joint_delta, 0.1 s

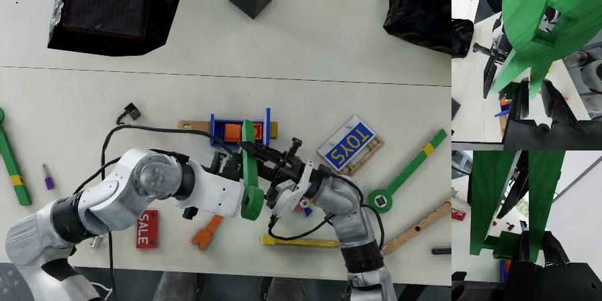R joints -31 -29 18 5 4 -31 40, 306 9 173, 33 94 10, 63 -29 72, 16. L joints -68 60 -35 -29 -39 48 -61, 235 6 179, 0 -72 -70, -96 20 -21, 16. Camera 145 19 834, 24 2 -97, 10 -100 0

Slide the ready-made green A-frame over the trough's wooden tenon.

R500502499502499498502484 L499501500499498500502512
